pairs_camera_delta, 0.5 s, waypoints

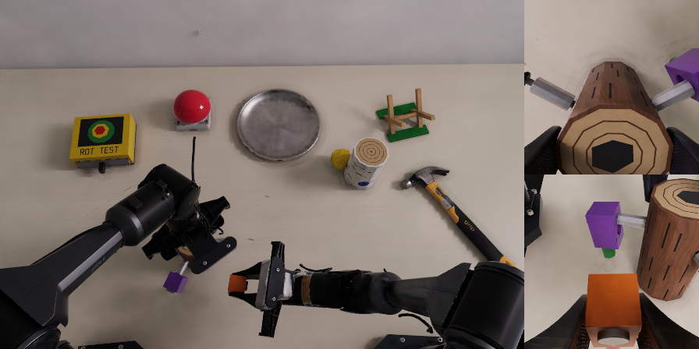R -44 205 767, -87 9 48, 14 -90 41, 28. L -129 123 783, 0 44 90, -82 51 -26, 70. Camera 876, 0 -43 -90

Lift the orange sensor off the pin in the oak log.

R: position x=+12 y=+40 z=+34 rotation rx=-1.3 ry=+7.7 rz=+6.0 grip=-11 | L: position x=+0 y=-1 z=+3 rotation rx=-0.2 ry=-0.3 rz=-0.2 grip=-20
